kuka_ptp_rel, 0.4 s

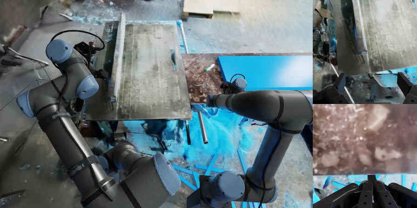R joints -87 -119 -113 -27 91 -6, 594 -399 660, 17 2 -98, 14 -99 1, 0. L joints -46 -54 -111 -85 71 40, 375 360 1088, 46 -2 -89, 1 -100 2, 88. Camera -179 24 1732, 56 4 -83, 10 -99 2

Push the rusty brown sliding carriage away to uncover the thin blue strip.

R: PTP_REL {A1 0.16, A2 0.33, A3 0.03, A4 -0.42, A5 -0.03, A6 0.16}
R: GRIP(0.0)
